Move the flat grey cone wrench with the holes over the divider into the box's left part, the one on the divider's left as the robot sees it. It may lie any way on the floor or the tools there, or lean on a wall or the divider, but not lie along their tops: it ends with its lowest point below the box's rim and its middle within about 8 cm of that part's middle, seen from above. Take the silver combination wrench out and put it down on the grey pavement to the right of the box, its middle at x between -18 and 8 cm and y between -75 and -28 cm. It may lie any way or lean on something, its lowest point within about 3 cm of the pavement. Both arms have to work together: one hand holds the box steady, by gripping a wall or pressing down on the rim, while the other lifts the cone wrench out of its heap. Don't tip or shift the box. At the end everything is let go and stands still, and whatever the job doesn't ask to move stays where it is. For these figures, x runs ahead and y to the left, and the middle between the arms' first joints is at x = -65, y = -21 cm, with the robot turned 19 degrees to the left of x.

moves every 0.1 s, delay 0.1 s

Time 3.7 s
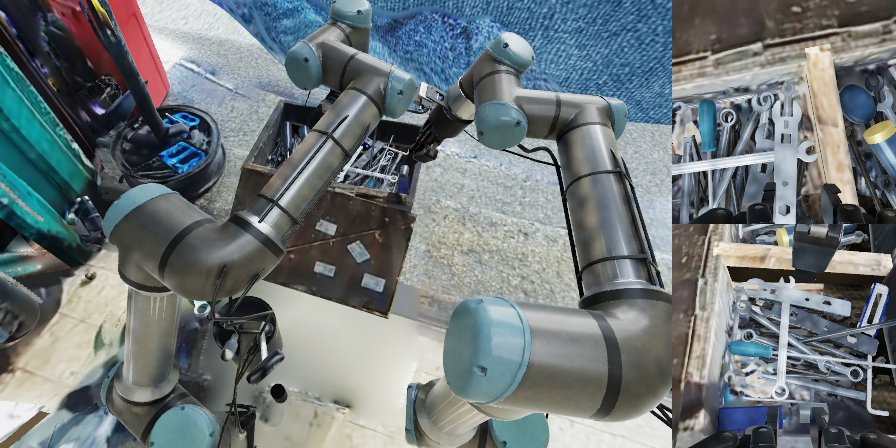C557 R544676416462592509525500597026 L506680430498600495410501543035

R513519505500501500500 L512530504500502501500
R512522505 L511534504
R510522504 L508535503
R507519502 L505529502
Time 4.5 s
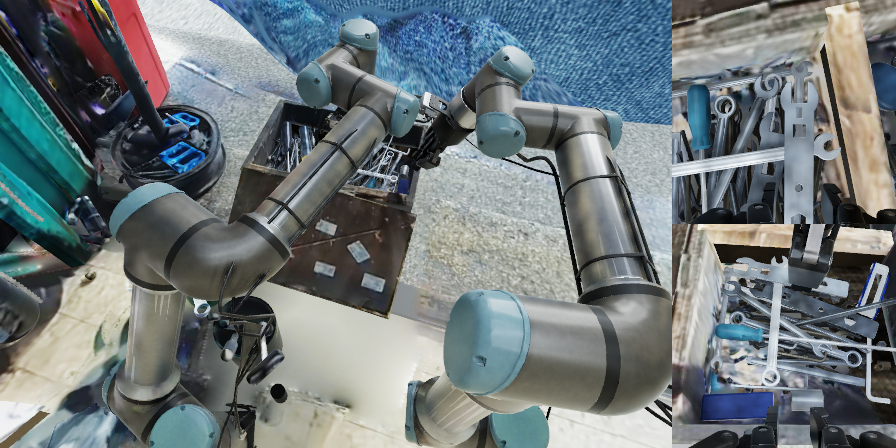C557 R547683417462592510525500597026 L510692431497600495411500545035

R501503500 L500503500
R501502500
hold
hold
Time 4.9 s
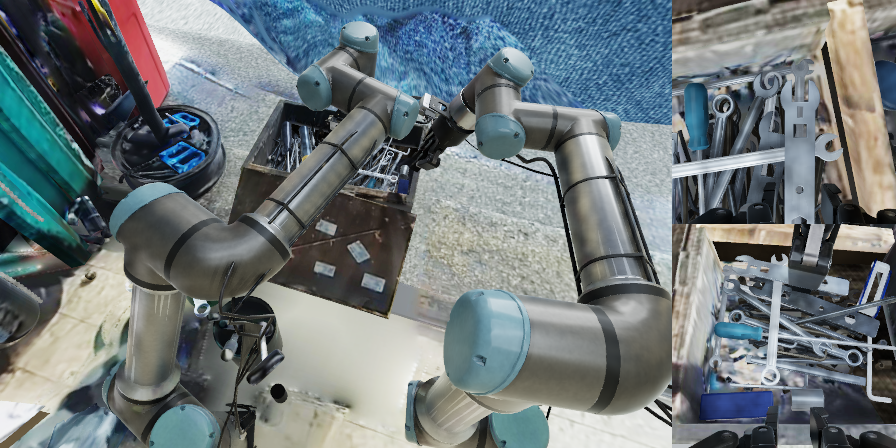C557 R547684417462592510525500597026 L510693431497600495411500545035

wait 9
R500501500
hold
hold
R500502500
R500502500
R500502500
R500502500
R500502500
hold
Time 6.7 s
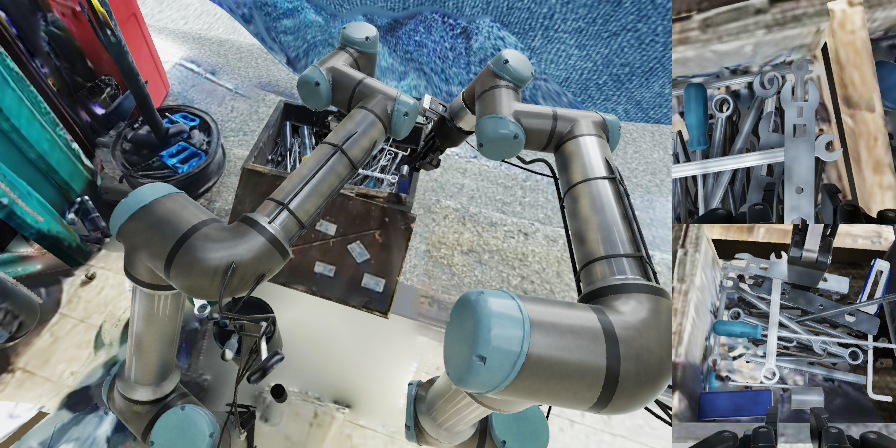C557 R547685417462592510526500597026 L510693431497600495411500545035

R500502500 L499501500
L499502500
L499503500
L499504500
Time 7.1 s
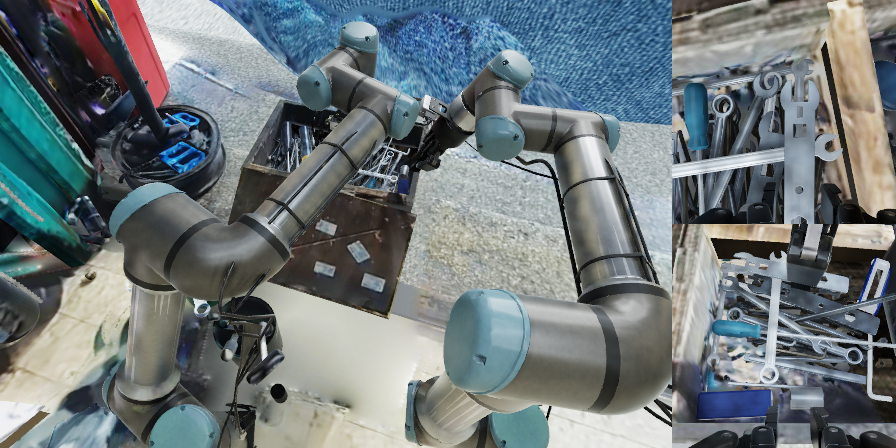C557 R547685417462592510526500597026 L510693431497600495411500545035

L499504500
L499504501
L499504501
L499504501
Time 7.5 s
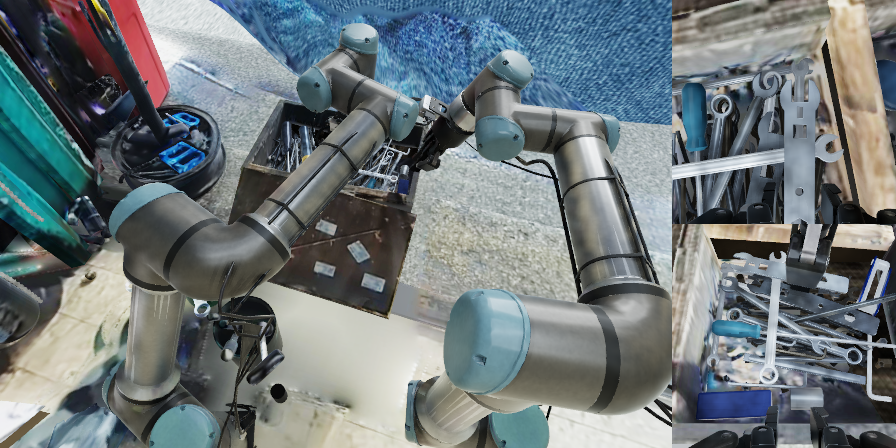C557 R547685417462592510526500597026 L509694431497600495411500545035

L499504500
L500504500
L500504500
L500504500
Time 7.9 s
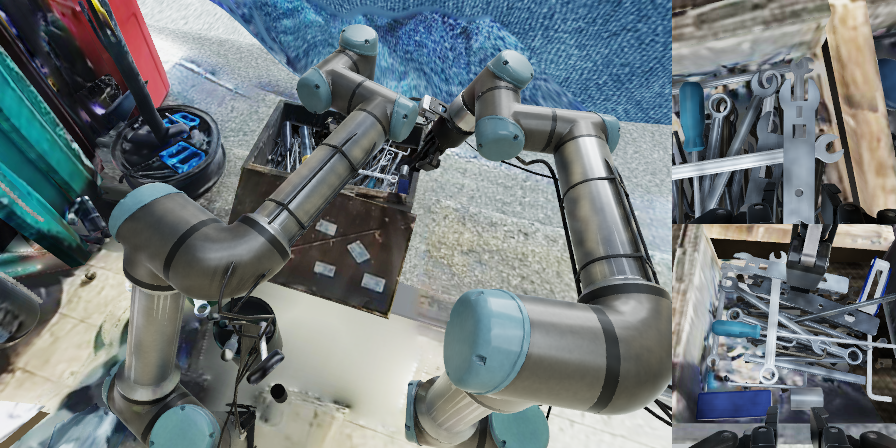C557 R547685417462592510526500597026 L509694432497600495411500545035

L500504500
L500504500
L500503500
L500503500
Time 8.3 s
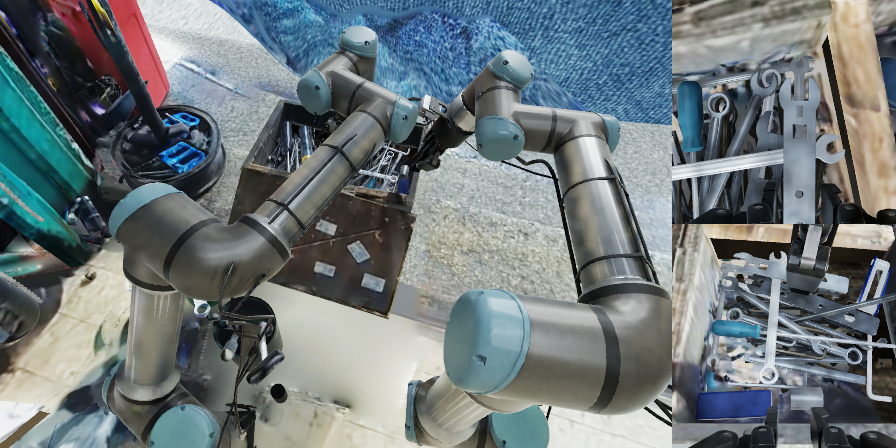C557 R547685417462592510526500597026 L509695432497600495411500545035

R500500499 L499503500
L500503500
L499503500
L500500500
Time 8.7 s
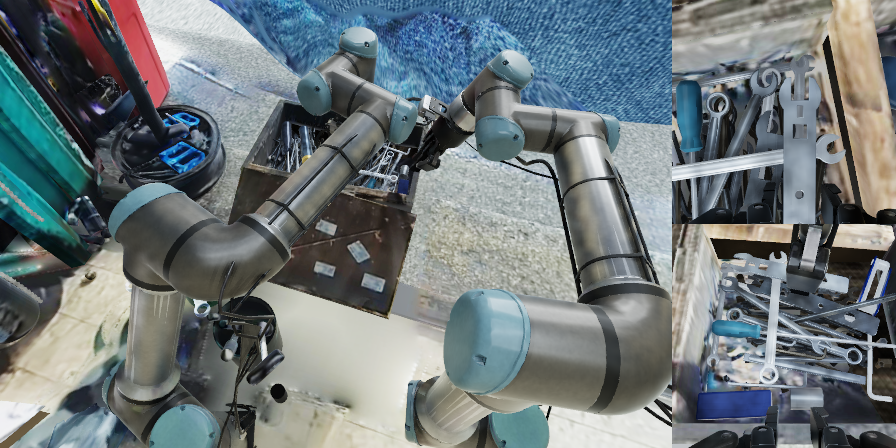C557 R547685417462592510526500597026 L509695432497600495411500545035

hold
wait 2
L500500500500500500465
L500501500500500500465
L500502500500500500465
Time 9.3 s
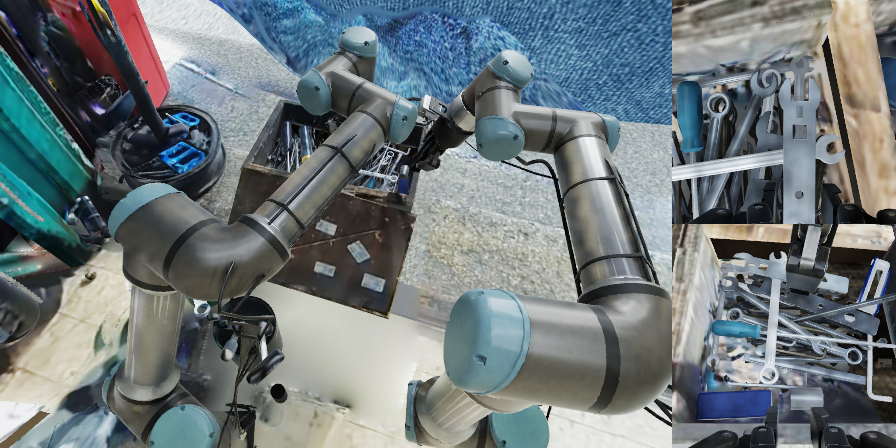C557 R547685417462592510526500597026 L509695432497600495411500545035

L500502500
L500502500500500500478
L500502500500500500478
L500502500500500500478
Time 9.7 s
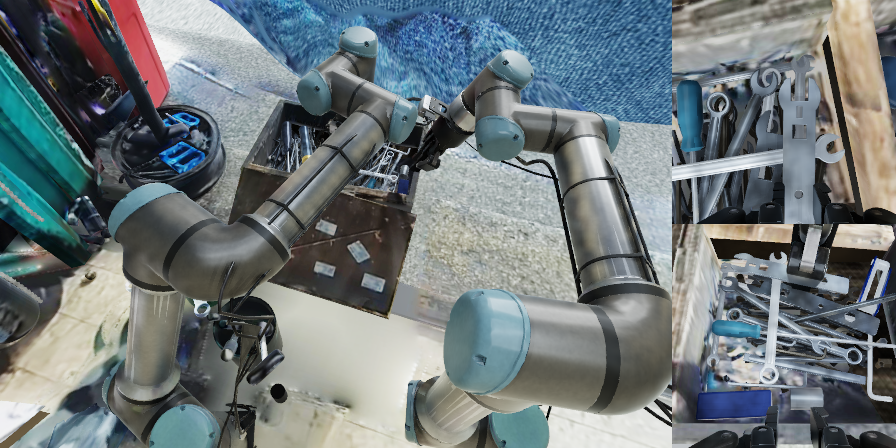C557 R547685417462592510526500597026 L510695432497600495411500545023

hold
hold
hold
L500497499
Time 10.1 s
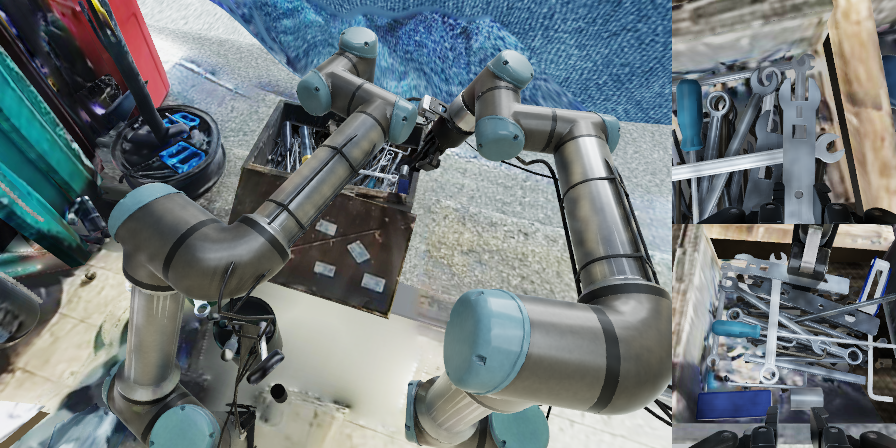C557 R547685417462592510526500597026 L510695432497600495411500545023

L500494499
L500484499
L501475500
L501463500
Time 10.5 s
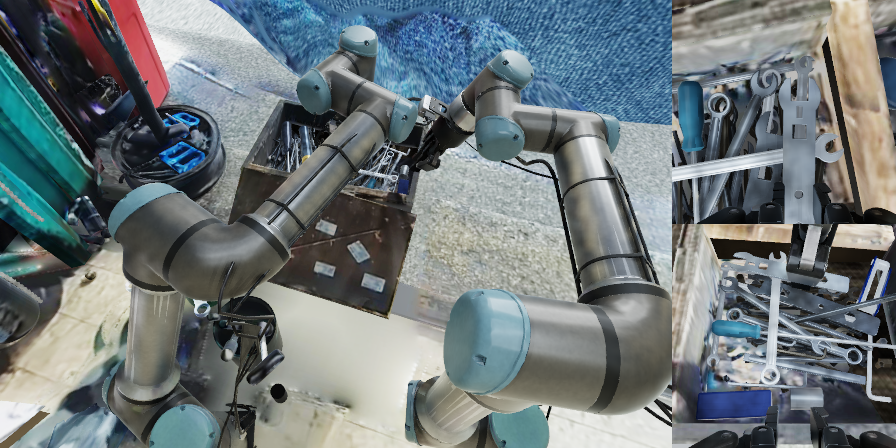C557 R547685417462592510526500597026 L509694432497600495411500545023

L501453500
L488451503502499497490
L476451507503498494490
L457464512505496490490
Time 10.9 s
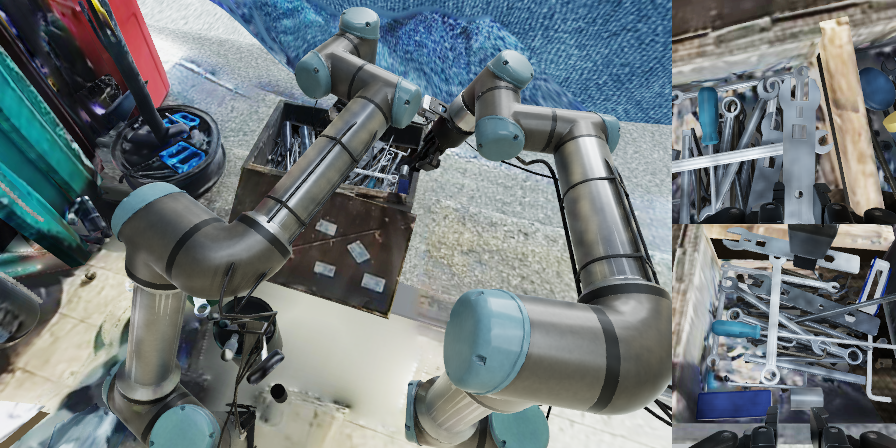C557 R547685417462592510526500597026 L509685432498600495411500545023

L442473516507494486490
L431484519508493484490
L425491521509493483490
L424499521509493483490
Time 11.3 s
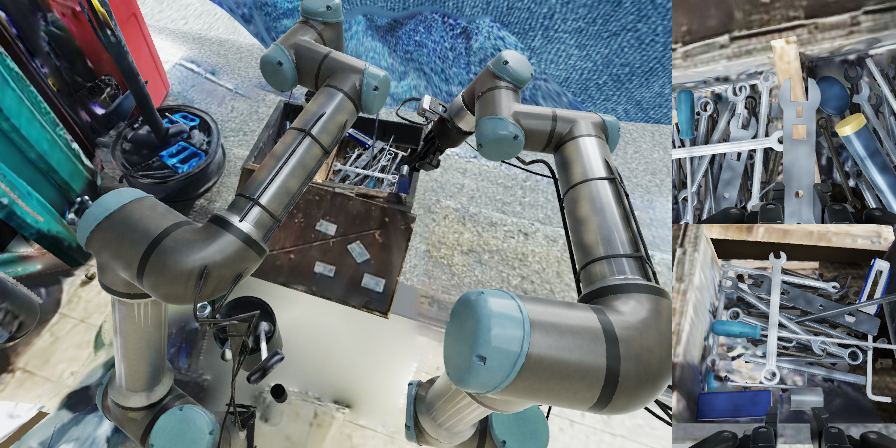C557 R547685417462592510526500597026 L497678435508600500409507541023

L426505521509493483490
L440519516508495487490
L453531512506496490490
L470536507504498493490
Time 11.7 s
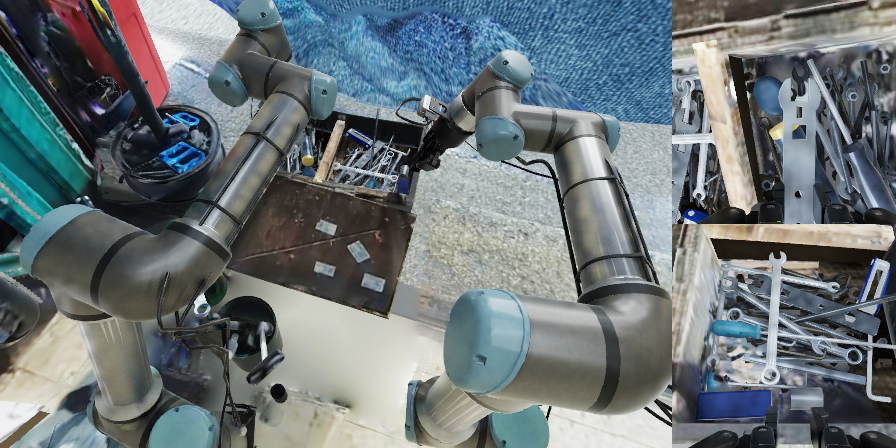C557 R547685417462592510526500597026 L480679440521597508408516537023

L482538504503499496490
L490532502
L495525500
L498516500
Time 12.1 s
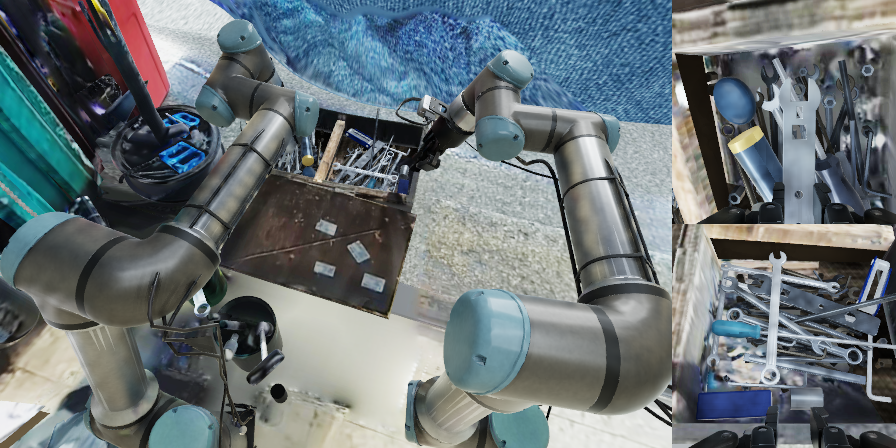C557 R547685417462592510526500597026 L474688441525596511409519536023

R500501499 L499509499
L499503500
hold
hold
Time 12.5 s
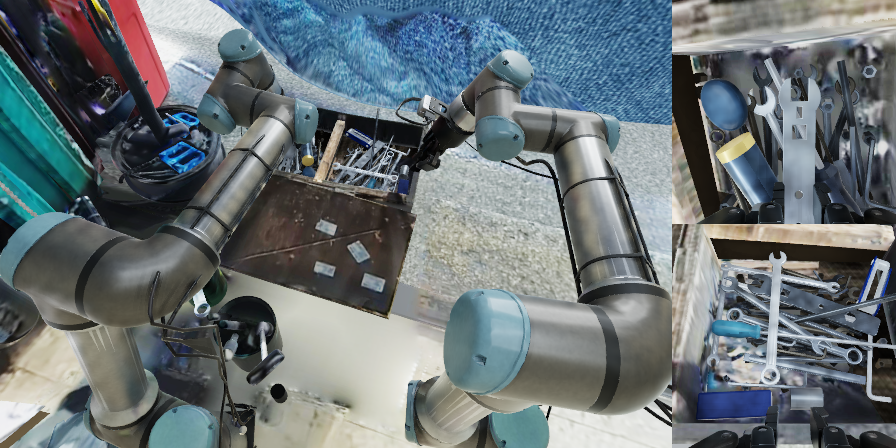C557 R547685417462592510526500597026 L474692441525596512409519536023

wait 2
L500500500
hold
L500502500
L500503500
L500503500
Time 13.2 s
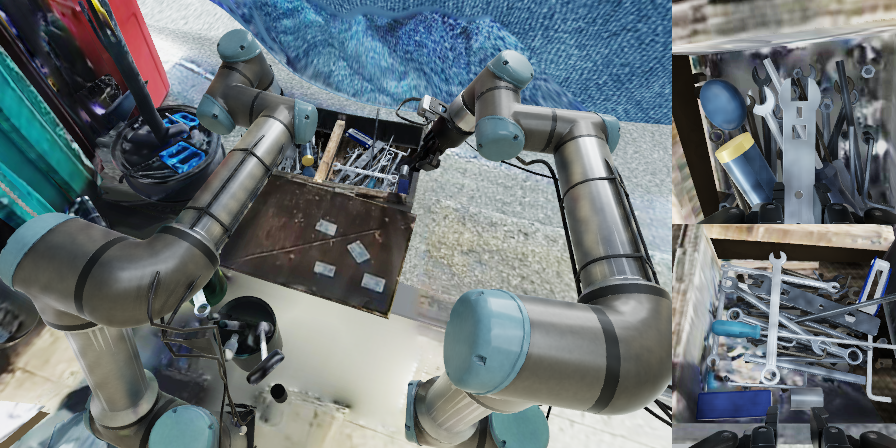C557 R547685417462592510526500597026 L474692441525596512409519536023

L500503500
L500504500
L500504500
L500504500
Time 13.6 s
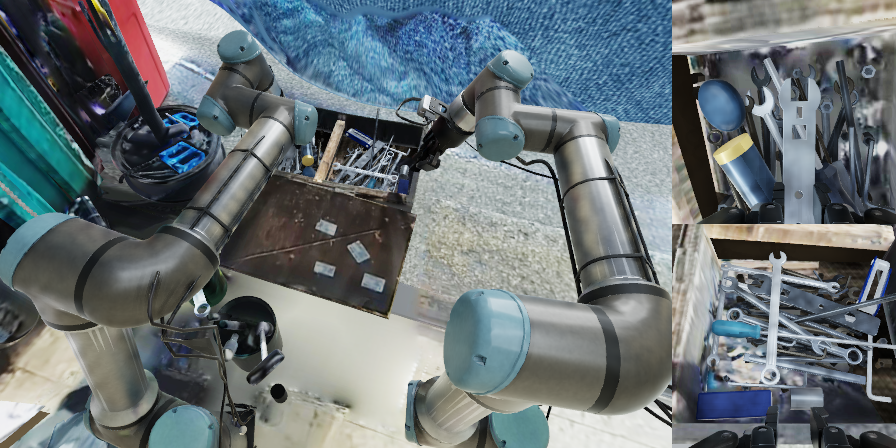C557 R547685417462592510526500597026 L474692441525596512409519536023

L500500500
hold
hold
hold
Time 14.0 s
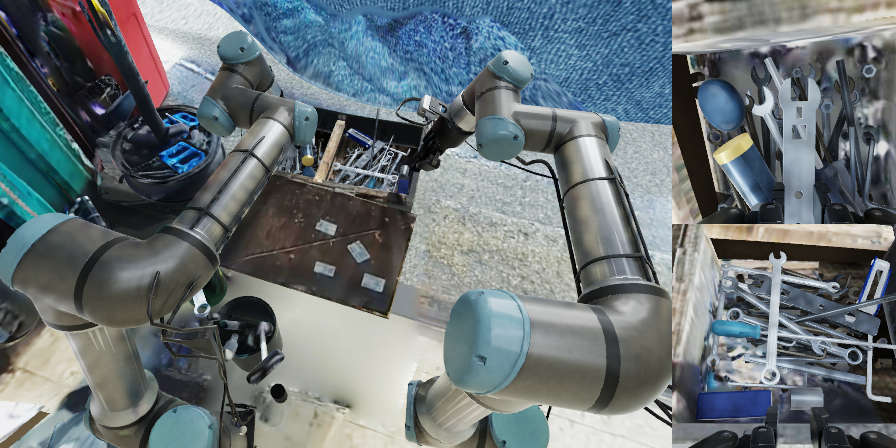C557 R547685417462592510526500597026 L474692441525596512409519536023

L500500500500500500514
L500500501500500500514
L500500501500500500514
L500500501500500500514
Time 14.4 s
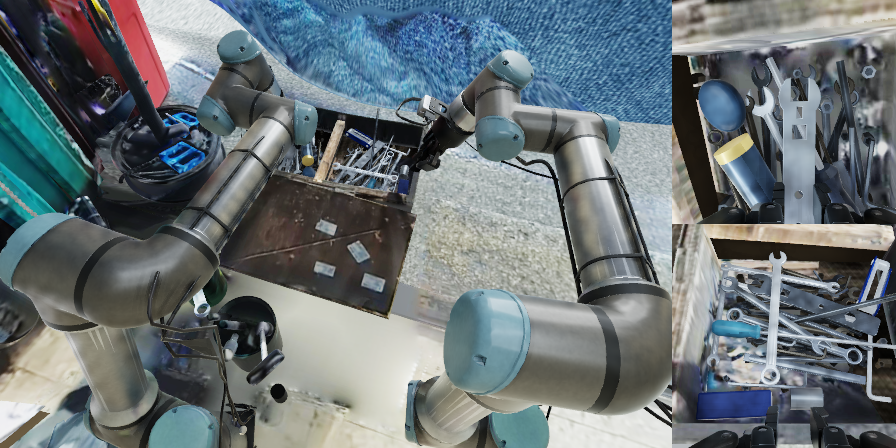C557 R547685417462592510526500597026 L474692441525596512409519536026

L500501500500500500507
hold
R500500499
hold
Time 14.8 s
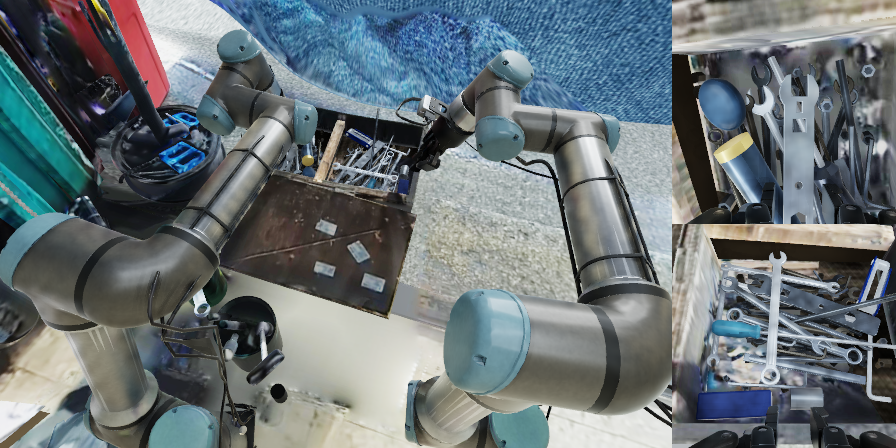C557 R547685417462592510526500597026 L474692441525596512409519536037

R500495499 L500495500
R500490499 L500489500
R496482499499501497500 L500474500
R491474500498501494500 L500459500
R479477500496502486500 L492447495502499501500
R468483500494502479500 L484439490503498502500
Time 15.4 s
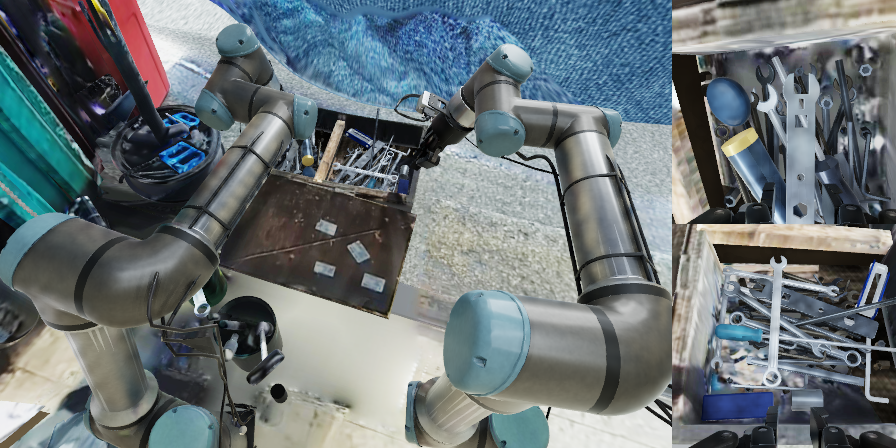C557 R547682417464593509526500597026 L474688441525596512409519536037

R460491500492503474500 L468442481506497505500
R456498500491503471500 L454447474508495507500
R460509500492503473500 L445456469509494509500
R466519500493502477500 L439463466510494510500
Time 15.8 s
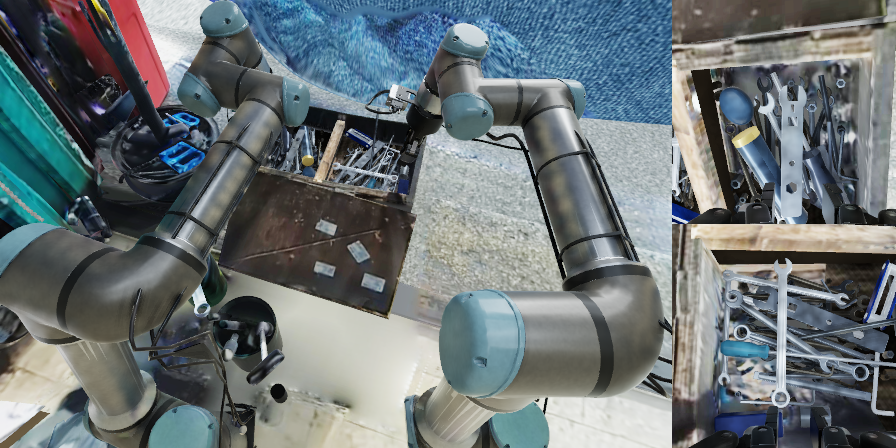C557 R538679417483599504528501596026 L467674438521596516407515535037

R477525500496501484500 L443470467509494509500
R485529500498501490500 L448474470509495509500
R492525500499500495500 L459480477507496507500
R496522500 L469485482506497505500
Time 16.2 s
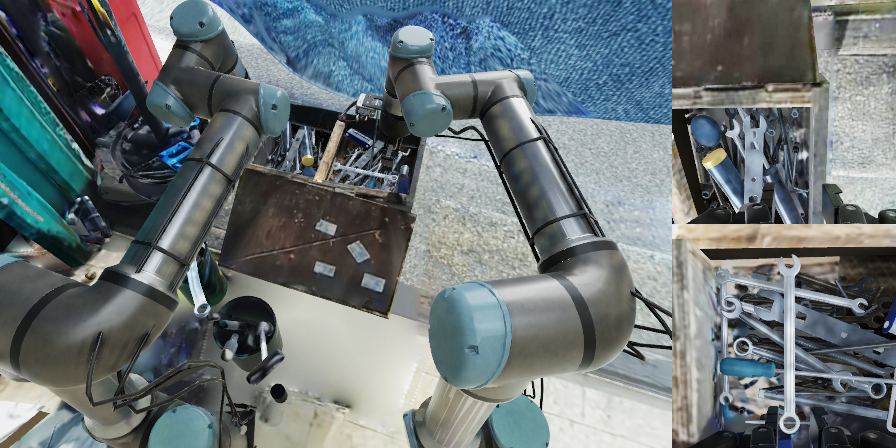C557 R532685417499600500529500596026 L454667430513596524405505531037

R498515500 L480490488504498503500
R499509500 L488493493502498502500
R500505500 L493495496
R500502500 L497497498
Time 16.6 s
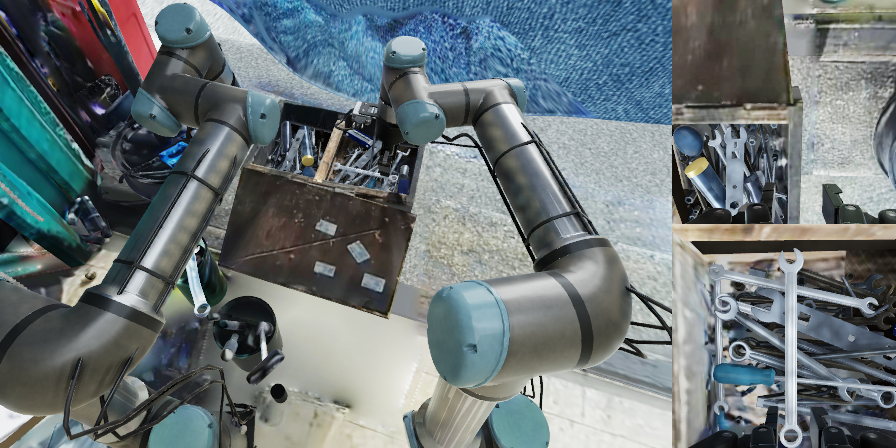C557 R531689417500600500529500596026 L448664426509596528404500529037

L498498498
L499498499
L499498499
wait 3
R500502499
